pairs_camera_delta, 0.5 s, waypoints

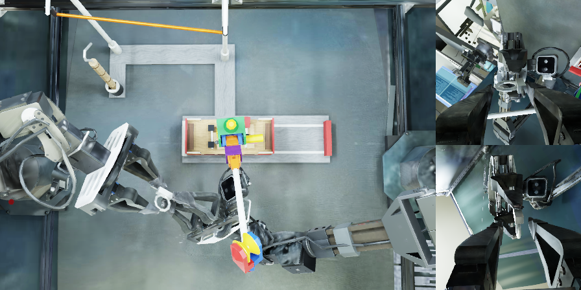R -76 93 582, -78 -51 -37, -60 45 66, 29. L -99 85 569, 61 59 53, 14 -73 66, 37. Camera 857, -2 -8 -100

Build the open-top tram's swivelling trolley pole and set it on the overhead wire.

R: position x=-1 y=+1 z=+3 rotation rx=+0.1 ry=+0.4 rz=-0.1 grip=+1 | L: position x=+1 y=-1 z=+0 rotation rx=+0.0 ry=+0.0 rz=-0.1 grip=-37
